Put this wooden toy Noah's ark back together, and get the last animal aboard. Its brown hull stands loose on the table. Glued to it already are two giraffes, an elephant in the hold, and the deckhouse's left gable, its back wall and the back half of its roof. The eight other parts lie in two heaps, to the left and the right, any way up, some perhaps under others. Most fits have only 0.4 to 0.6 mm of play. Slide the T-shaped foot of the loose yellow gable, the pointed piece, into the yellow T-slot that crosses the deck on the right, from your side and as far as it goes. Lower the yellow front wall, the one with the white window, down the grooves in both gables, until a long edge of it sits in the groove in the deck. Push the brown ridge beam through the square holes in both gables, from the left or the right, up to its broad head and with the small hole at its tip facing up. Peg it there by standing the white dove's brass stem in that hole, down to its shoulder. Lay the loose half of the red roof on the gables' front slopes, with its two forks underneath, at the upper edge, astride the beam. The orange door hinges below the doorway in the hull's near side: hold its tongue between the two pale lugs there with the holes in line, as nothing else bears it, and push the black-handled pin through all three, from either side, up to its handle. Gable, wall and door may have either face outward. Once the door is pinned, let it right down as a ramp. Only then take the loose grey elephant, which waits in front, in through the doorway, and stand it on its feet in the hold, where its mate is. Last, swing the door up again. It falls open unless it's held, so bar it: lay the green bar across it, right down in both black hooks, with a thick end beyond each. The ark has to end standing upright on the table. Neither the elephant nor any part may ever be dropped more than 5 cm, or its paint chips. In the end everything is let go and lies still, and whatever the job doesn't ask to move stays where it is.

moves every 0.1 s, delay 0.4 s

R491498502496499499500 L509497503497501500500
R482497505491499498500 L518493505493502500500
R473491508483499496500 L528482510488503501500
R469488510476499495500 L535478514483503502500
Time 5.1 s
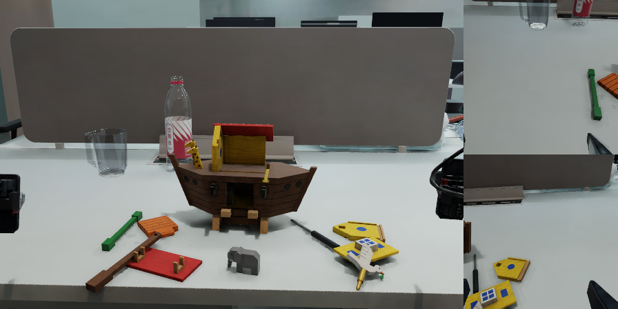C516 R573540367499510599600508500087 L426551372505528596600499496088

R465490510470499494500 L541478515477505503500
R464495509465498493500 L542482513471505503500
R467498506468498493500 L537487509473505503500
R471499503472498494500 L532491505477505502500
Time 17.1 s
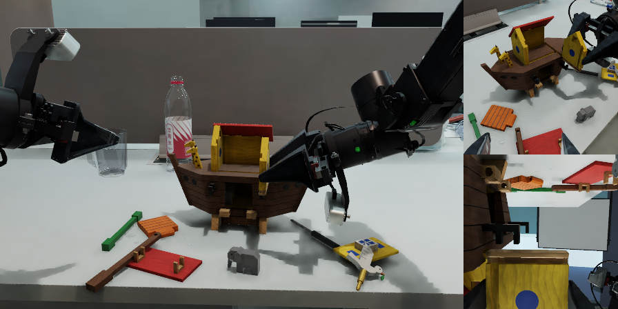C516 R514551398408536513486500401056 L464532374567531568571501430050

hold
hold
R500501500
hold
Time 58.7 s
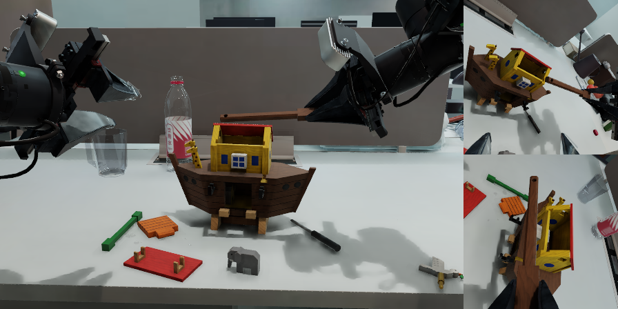C516 R527526395419545537508445583015 L471522374556518581565429471049

R519510508487500505490 L494508498512512521500
R511508507491499505490 L495507499510510517500
R499503503495499504490 L497504499507508511500
R491500498497499503490 L498503499505506508500
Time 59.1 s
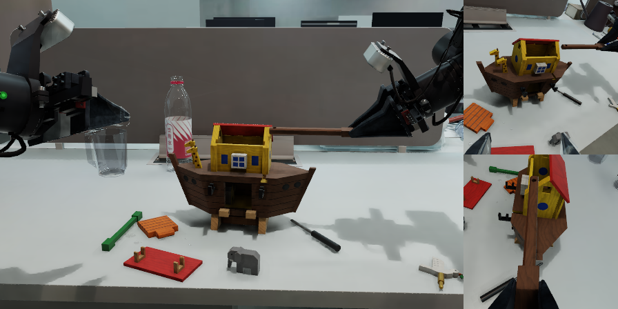C516 R546534406417549526520482596015 L467527374564525573577472443049

R491497497 L500501499503504504500
R494497497
R497497497
R498497497
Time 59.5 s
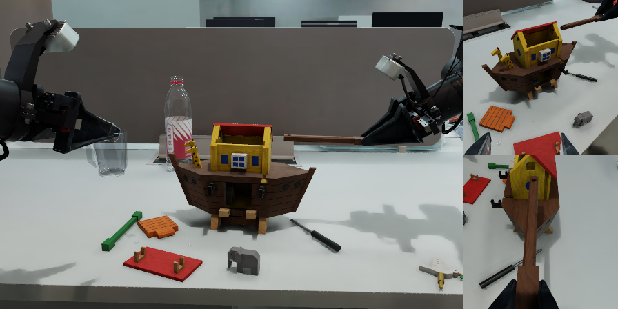C516 R552538411415549521521495598015 L464530374566530569573497432049

R498497496
R498497496
R498497497
R499497498
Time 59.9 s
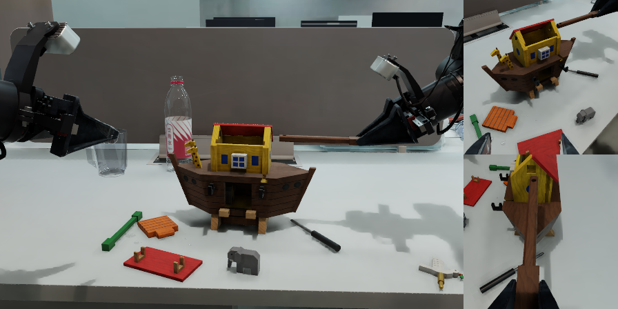C516 R551539411415549520520496598016 L464531374567531568571502430049

R499499499
R499499499
hold
hold
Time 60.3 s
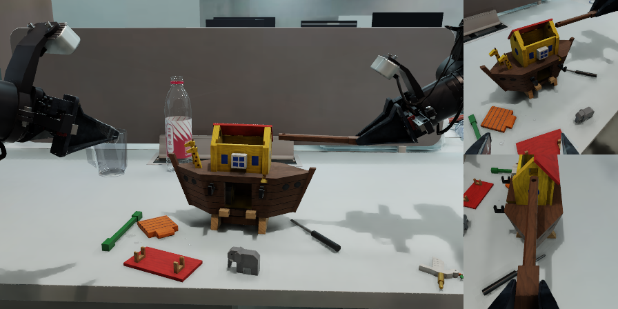C516 R550538411414548520520497598016 L464531374567531567571501429049

hold
hold
R497501500
R494500501499500499490
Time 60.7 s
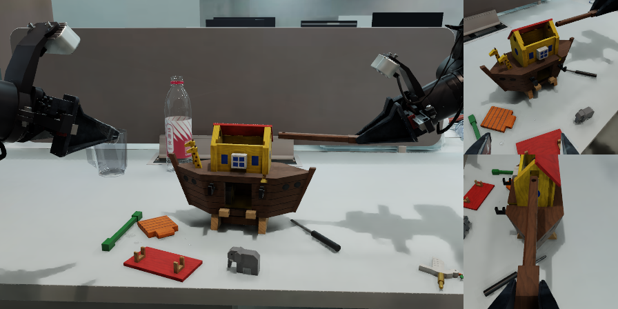C516 R550538410414547520520497598016 L464531374567531567571501429049

R493500502
R495500502
R497500502
R498501502
R499502501
R500502501
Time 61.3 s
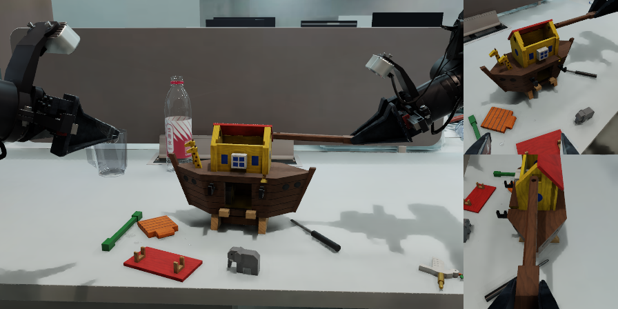C516 R548538410414547519520498598016 L464531374567531567571501429049

R501502501
R501502501
R501502501
hold
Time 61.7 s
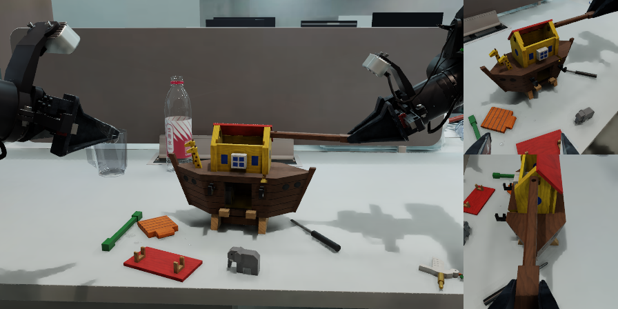C516 R547537411414547519520497598016 L464531374567531567571501429049

hold
hold
hold
hold
R498499501
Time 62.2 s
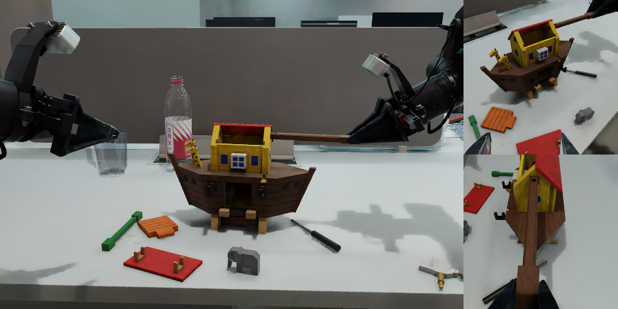C516 R547538411414548519520497598016 L464531374567531567571501429049

R496499501
R497499501
R498500500
hold
hold
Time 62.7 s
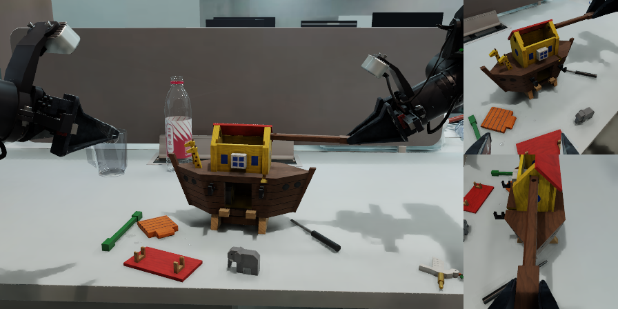C516 R547538411414548519520497598016 L464531374567531567571501429049

hold
R499500500 L501504508500502500495
R497500501 L502507517500504500495
R496500501 L504511529500510500491
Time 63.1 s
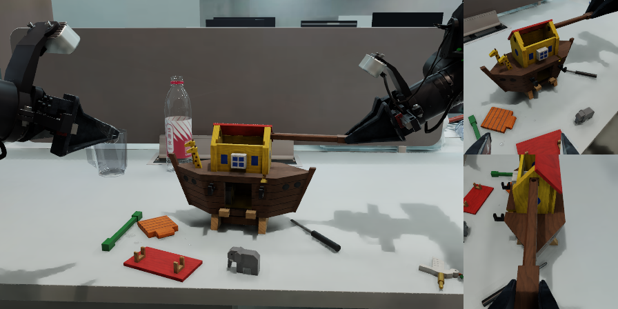C516 R546538411415548519520497598016 L464531374567531567571501429049

R496500501 L505511537501515500493
R498500500 L507513544503522500490
L508514546503526501493
L508516546503529501491
L508518544502530500494
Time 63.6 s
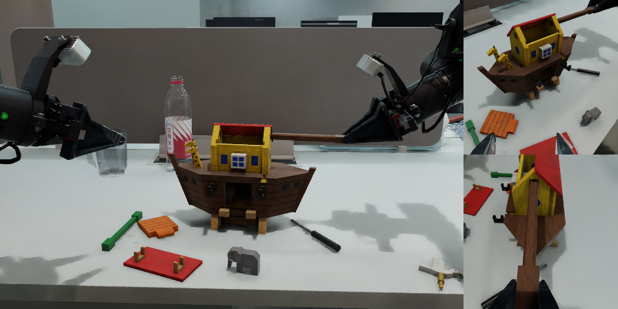C516 R545538411414548519520497598016 L465535383572533561565499424041

L508521540500528500491
L508521536499526500493
L510518528498521500500
L511516521497517499500
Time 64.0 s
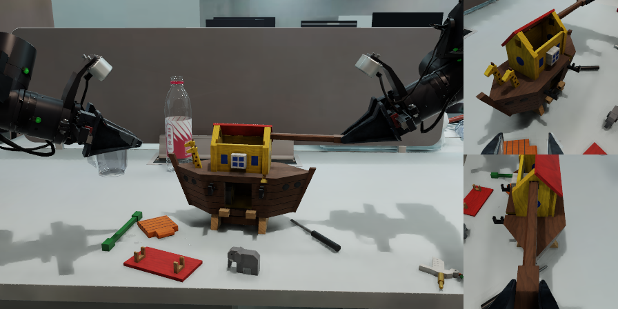C516 R544538411414548519520497598016 L467541403587533537538501408030

L514511512497511499500
L517509503497507498500
L515503499498504498500
L512502497497502498500
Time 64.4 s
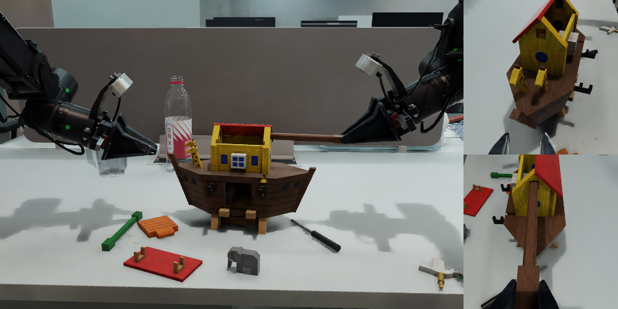C516 R544538411414548519520497598016 L470549419593534513512503401023

L509500497497501498495
L507500497497500498495
L505500496497500499500
L503499496497500499500
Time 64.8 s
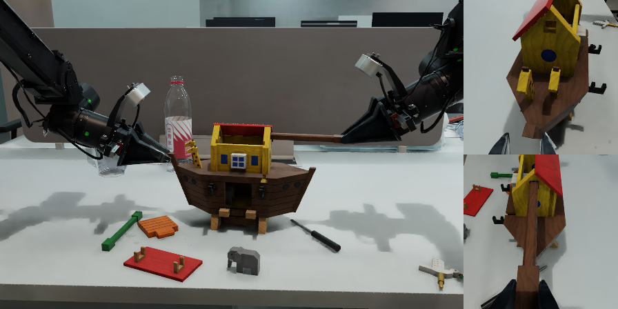C516 R544538411414548519520497598016 L475553424594535503502502400023

L501499496
L501499495
L501499495
L501498496
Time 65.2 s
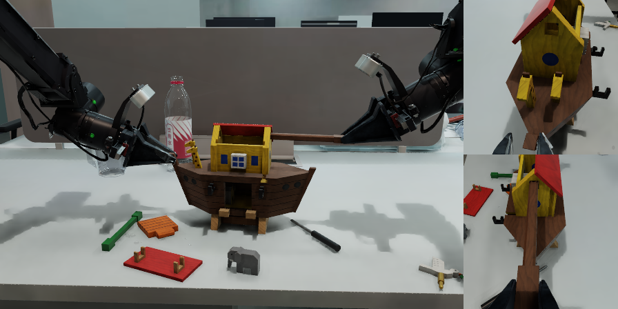C516 R544538411414548519520497598016 L477554424594534503502503400018

L501497497
L501497497
L501497498
L501498498
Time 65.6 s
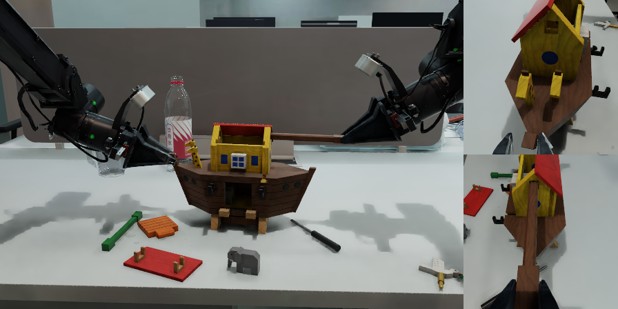C516 R545538411414548519520497598016 L477554424594534502502502400018

hold
hold
hold
hold
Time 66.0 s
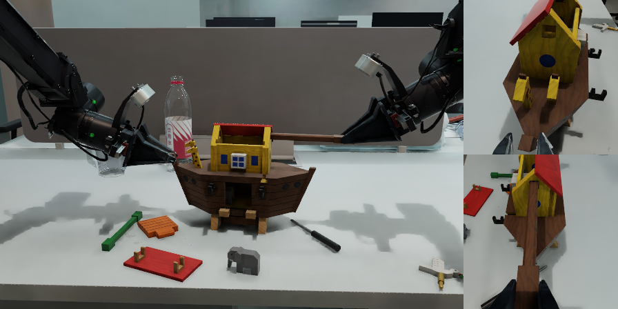C516 R545538411414548519520497598016 L477554423594534502502500400018

R499500500 L500500500500500500482
L500500500500500500482
R498500501 L500500500500500500491
R496500500 L500500500500500500491
R492500501 L500500500500500500491
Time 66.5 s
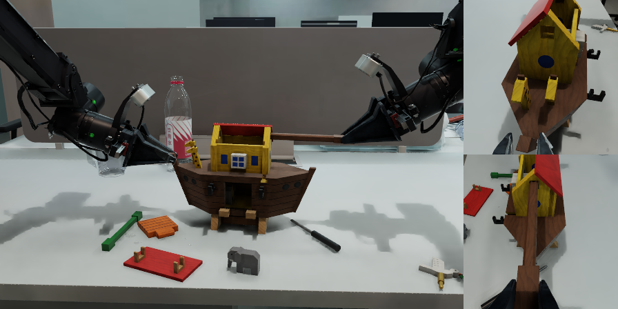C516 R545538411415548519520497598016 L477553423594533502502500400014

R490500502
R486500502
R483500503
R481500503
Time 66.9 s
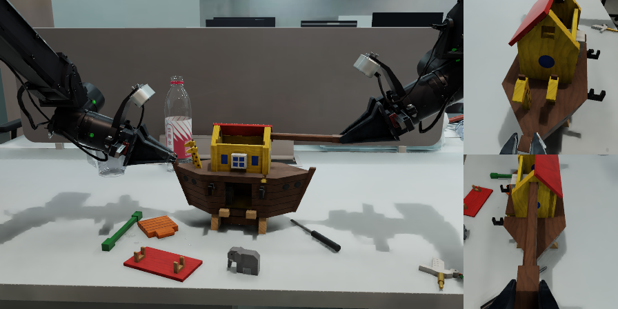C516 R544538412415548519520497598016 L477553423594533502502500400010

R481500504
R482500504
R484500503
R488500502
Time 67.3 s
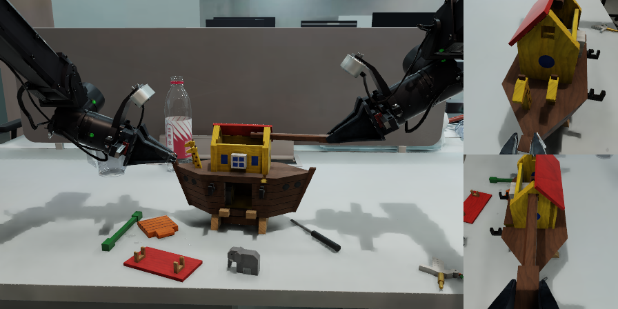C516 R539538412414548519520497598016 L477553423594533502502500400010

R491500502
R492500502
R492500502
R492500502
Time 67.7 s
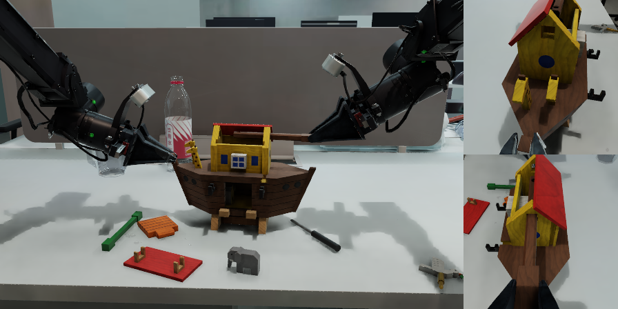C516 R532538414414548519520497598016 L477553423594533502502500400010

R493500502
R493500502
R496500501
R498500501
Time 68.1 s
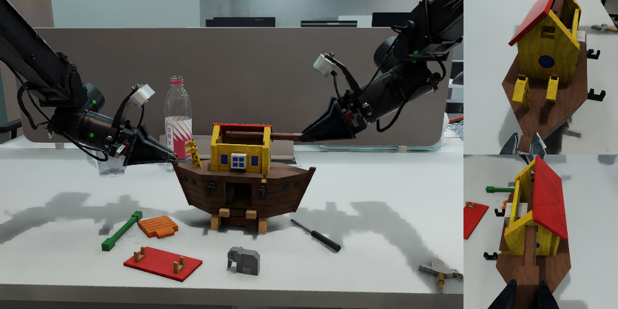C516 R529538414415548519520498598016 L477553423594533502502500400010

hold
hold
R497500502
R494500502
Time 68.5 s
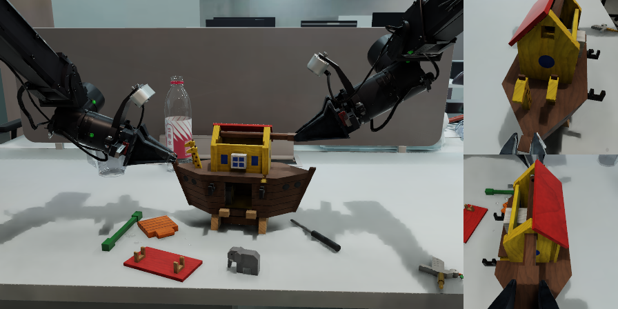C516 R527538415415549519520498598016 L477553423594533502502500400010

R494500502
R497500502
R499500501
hold
hold
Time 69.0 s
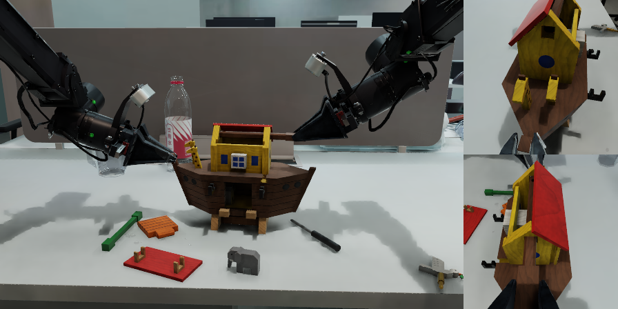C516 R526538415415549519521498598016 L477553423594533502502500400010

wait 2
R495499502
R492499502
R494499502
R494499502
R493499502
R492499502
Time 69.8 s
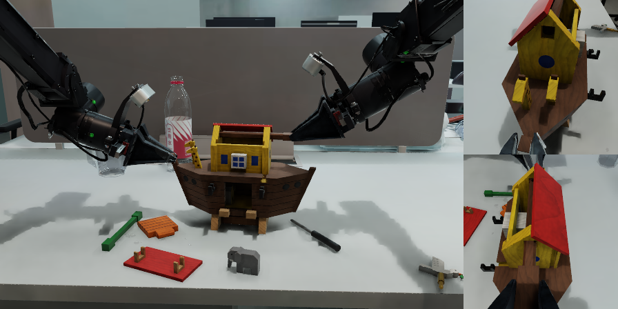C516 R524538415415549519520497598016 L477553423594533502502500400010

R493499502
R494499502
R494499501
R497499501
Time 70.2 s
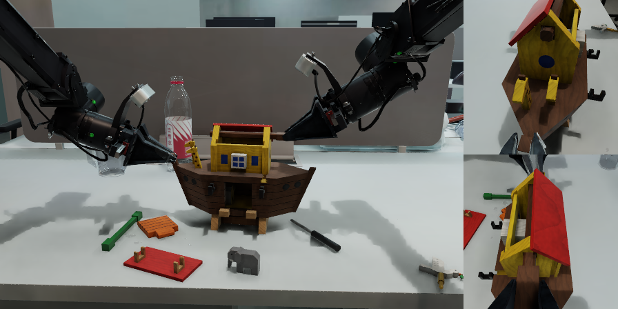C516 R522538416415549519520498598016 L477553423594533502502500400010

hold
hold
hold
R499499501500499500515 L499500501501500500514
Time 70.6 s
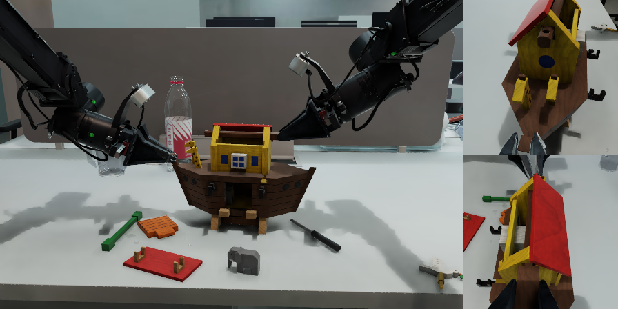C516 R520538416415549519520498598016 L477553423594533502502500400010

R499499501500499501515 L499500501501500500513
R501500499500500500512 L495498500500500500510
R502501498 L491497500
R505499498 L487497496498497501510
R508496498 L485499493495493501510
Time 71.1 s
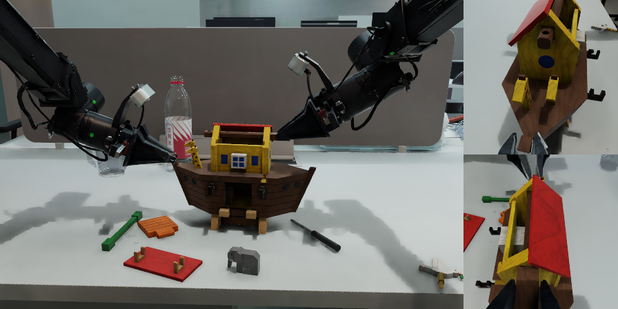C516 R520537416415549519520498598022 L477553423594533502502500400016

R512492495500500500505 L489502489490485502515
R516488494501500500505 L494506487487479504511
R519486484501504502507 L497509488481470506515
R520488475500508502505 L499511489476463506511
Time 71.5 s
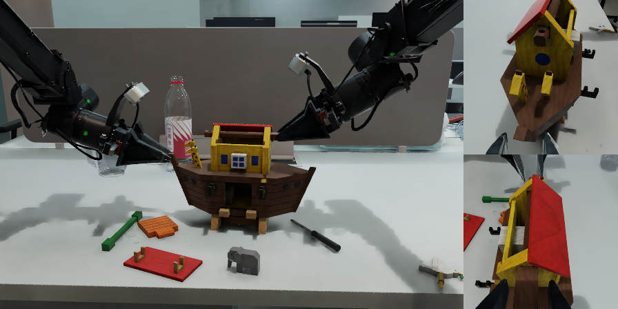C516 R520538416415549519520498598029 L475553422594533502502498400026

R520487465502515505507 L499510491474459506515
R519488458503520506505 L498510492473457505511
R518489458504525507507 L497510492473456505515
R518489459504527507505 L496511492472456506511
